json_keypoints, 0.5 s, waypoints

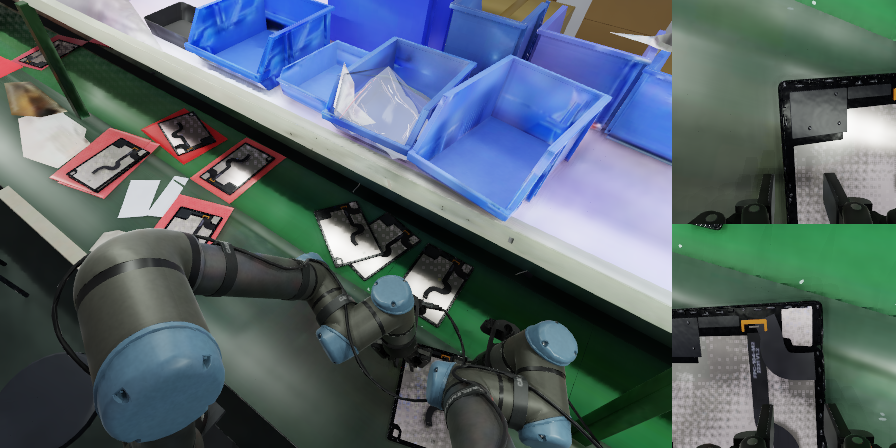R 447 -187 38, -7 23 -97, 28 -93 -24, 36. L 408 -56 29, 7 -22 -97, 28 -93 23, 35. Camera 51 -115 975, 50 37 -78, 59 -80 0
{"right": {"points": [454.9, -214.3, 154.7, 439.1, -160.5, 44.9, 454.9, -212.8, 31.5]}, "left": {"points": [399.9, -29.9, 145.5, 415.5, -81.8, 34.9, 400.0, -30.1, 22.3]}}

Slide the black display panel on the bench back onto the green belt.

{"right": {"points": [438.1, -223.4, 153.8, 421.3, -170.4, 43.9, 437.7, -221.9, 30.7]}, "left": {"points": [378.6, -40.2, 145.8, 395.3, -91.9, 35.3, 378.7, -40.3, 22.6]}}
